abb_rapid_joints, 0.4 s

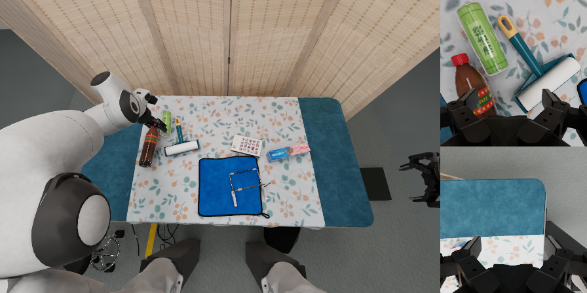R joints -12 -16 -29 -132 -8 117 9, 343 -572 310, 0 0 -100, -100 1 0, 85. L joints 8 24 2 -110 -16 131 -4, 617 319 138, 1 -20 -98, -35 -92 18, 85. Camera 221 -1 863, 39 3 -92, 3 -100 -2
T_ROB_R: MoveAbsJ [-12.4,-16.0,-28.8,-131.6,-8.5,117.2,9.1], vmax, fine, tool0;
T_ROB_R: g_MoveTo 84.9;
T_ROB_L: MoveAbsJ [7.9,24.1,1.9,-109.8,-16.3,131.5,-3.8], vmax, fine, tool0;
T_ROB_L: g_MoveTo 85.0;

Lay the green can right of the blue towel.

T_ROB_R: MoveAbsJ [-12.6,-12.0,-31.0,-127.7,-6.7,117.0,5.4], vmax, fine, tool0;
T_ROB_L: MoveAbsJ [8.6,44.6,3.6,-83.0,-21.4,123.8,-21.5], vmax, fine, tool0;
